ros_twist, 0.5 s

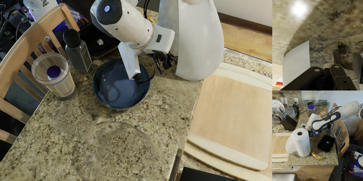R 734 83 36, 30 51 -81, -86 51 0, 22. Camera 916 -320 641, -29 33 -90, 75 66 0

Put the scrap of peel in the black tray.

twist: {linear: {x: 0.010, y: 0.018, z: -0.019}, angular: {x: 0.01, y: 0.00, z: 0.05}}
gripper: {position: 0.022}
